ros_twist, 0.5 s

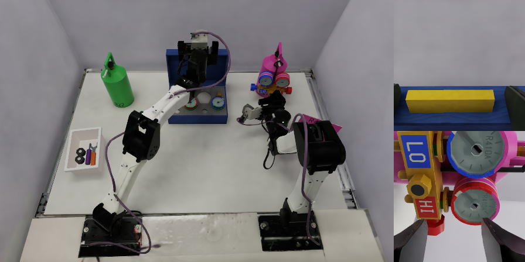R 484 -317 126, 99 3 -10, 10 1 100, 47. L 641 -4 246, 100 -2 1, -2 -100 0, 92. Camera -173 20 939, 52 -1 -85, -2 -100 0

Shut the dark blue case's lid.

right_twist: {linear: {x: -0.024, y: 0.000, z: 0.017}, angular: {x: 0.02, y: 0.01, z: 0.00}}
right_gripper: {position: 0.047}
left_twist: {linear: {x: 0.000, y: 0.000, z: -0.001}, angular: {x: 0.00, y: 0.00, z: 0.00}}
left_gripper: {position: 0.092}
